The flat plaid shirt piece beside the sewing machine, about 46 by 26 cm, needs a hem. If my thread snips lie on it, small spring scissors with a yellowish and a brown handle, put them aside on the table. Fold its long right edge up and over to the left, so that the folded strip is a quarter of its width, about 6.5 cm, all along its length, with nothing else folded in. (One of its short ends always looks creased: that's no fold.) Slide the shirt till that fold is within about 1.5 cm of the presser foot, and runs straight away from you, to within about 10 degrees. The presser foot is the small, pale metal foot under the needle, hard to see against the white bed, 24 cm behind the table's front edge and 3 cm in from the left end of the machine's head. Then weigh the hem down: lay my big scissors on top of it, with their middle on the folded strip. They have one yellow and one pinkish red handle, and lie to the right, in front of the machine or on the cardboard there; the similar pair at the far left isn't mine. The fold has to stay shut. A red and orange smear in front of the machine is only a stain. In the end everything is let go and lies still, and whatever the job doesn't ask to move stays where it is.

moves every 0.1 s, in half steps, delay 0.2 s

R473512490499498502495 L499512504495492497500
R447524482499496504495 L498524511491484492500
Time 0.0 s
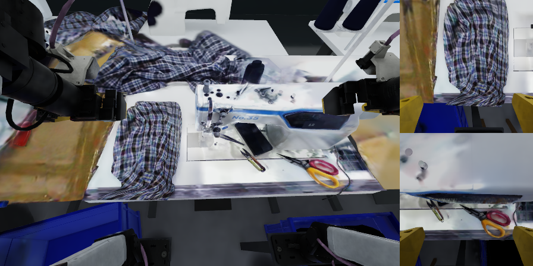C554 R591574320500588548600498503094 L443574314498590544600501504094

R425530475501494506500 L497536515488478490500
R442514483507498504500 L498534513488482490500
R446508488511500505494 L497534515489480491500
R443512492511502505494 L498532518490478489500
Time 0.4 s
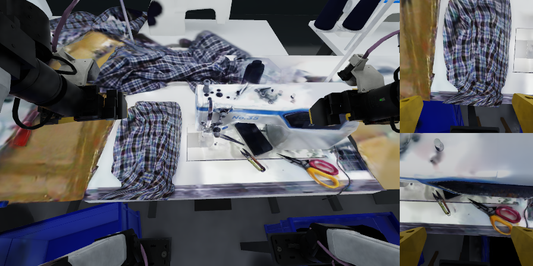C554 R582579316496590543600500509091 L443578315498592540599498510094

R428522486508500505500 L498538518489474488500
R445514493508502505500 L499532516490478489500
R448514495507504507494 L499532516490478489500
R444514494509506508494 L498532518490476489500
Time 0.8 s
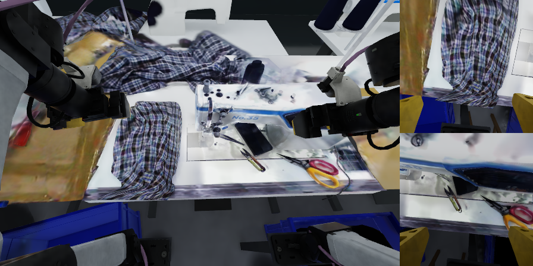C554 R571584311492590544599502514085 L442583317499594534598494521094

R429522487509502508500 L498538521489474488500
R442514490509504508500 L499534516489478491500
R446512495509506508495 L500534514488478490495
R441514499509506508495 L500534514489476488495
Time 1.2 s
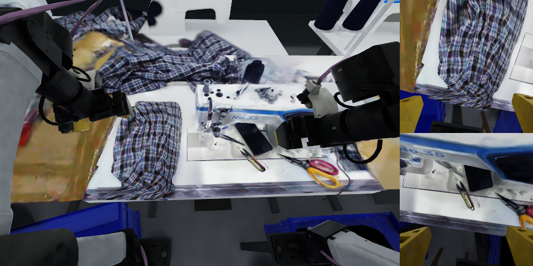C554 R561588307489590543598504518080 L442587319500596528594490532094

R426520492509502508500 L499538516487474487500
R443514496509504508500 L500532514490480489500
R442514500511508509494 L501534513489478488500
R436516503511508509494 L503536514487476487500
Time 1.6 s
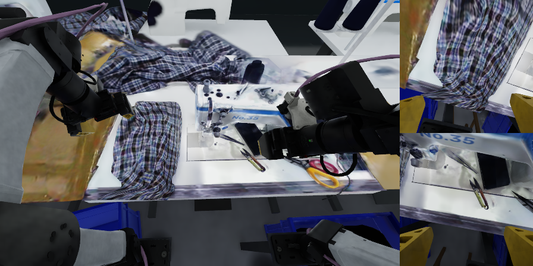C554 R551593304486590542598506521076 L441592321502597523590489542090

R422524499508504510500 L502542516487474484500
R438518503506506509500 L503534514487478487500
R438520507508510510500 L501532513490478486500
R433520507508510510500 L500534512488476485500
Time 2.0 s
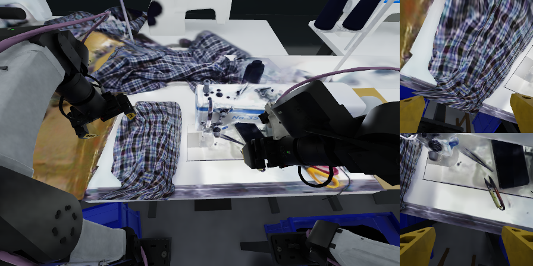C554 R541597301483589543597508523071 L441597324504598517585487552090

R417528503508508510500 L500538514487472484500
R433522507507510507500 L500532512487476487500
R434522509508510510492 L500532512487476487500
R431520510510510511492 L500530512488474485500
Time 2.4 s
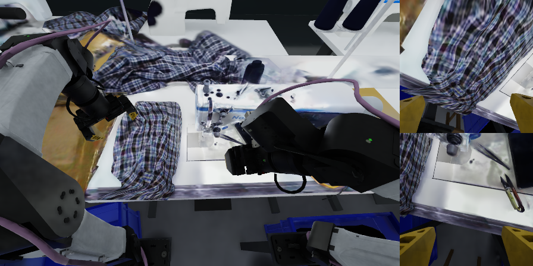C554 R532601300481588543597509523071 L441602325508599513579486560090

R419526507510508511495 L497534515488472485500
R431522507508508510500 L498526513489476488500
R430522509508510510500 L498526513489476488495
R427522509508510510500 L499526516490476486495
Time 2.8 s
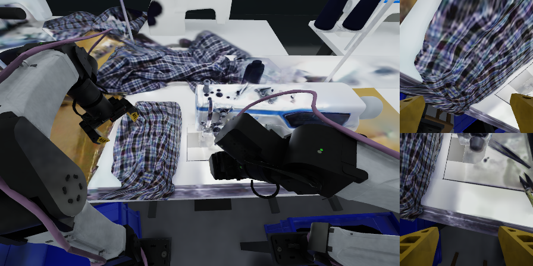C554 R520607299480588543597511523064 L441608327512599507570486570090

R415528506508508510500 L498530518488472485500
R428516508508506510500 L498524513489476488500
R423506512510508514492 L498524513487476487500
R415500513511508517492 L497524515488474485500
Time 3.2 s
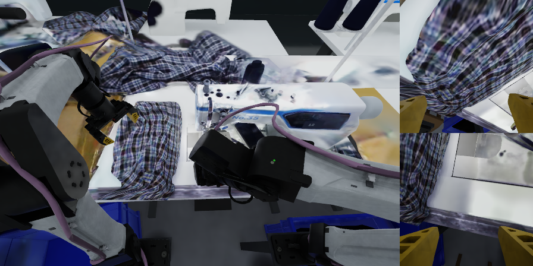C554 R511615297481588543597511522063 L440613330516599503561487578086

R400506511511506517500 L498530518487472484500
R418508508509506515500 L499526509487476487500
R422512516509506515500 L502528511485474486500
R421514522509506515500 L500530514487472484500
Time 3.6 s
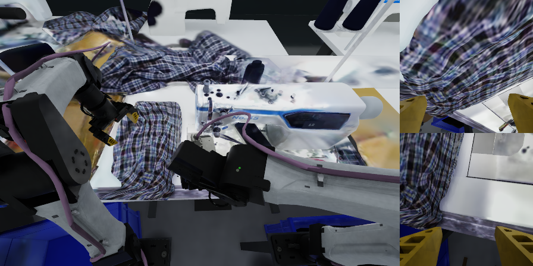C554 R500619297479587544597513521056 L440618332521598500552489585086

R416516526510506514500 L499532516485470483500
R418524537508504513500 L498540518482468481500
R429524547508504510500 L499540516482468481500
R437520552508504510500 L502536516483468482500
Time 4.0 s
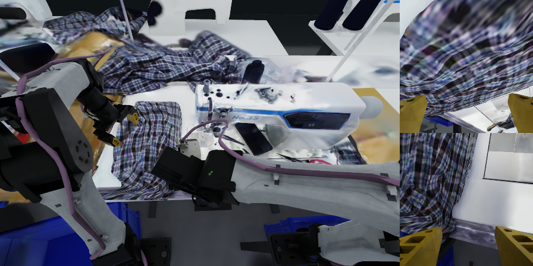C554 R491625298477587545597515520056 L439624335527596497541491591086

R448514550508502510500 L502528511484472485494
R461510549506502509500 L503520509485476486494
R468506541507500507500 L502514508487480487500
R468502534506498506500 L503514502489482488500
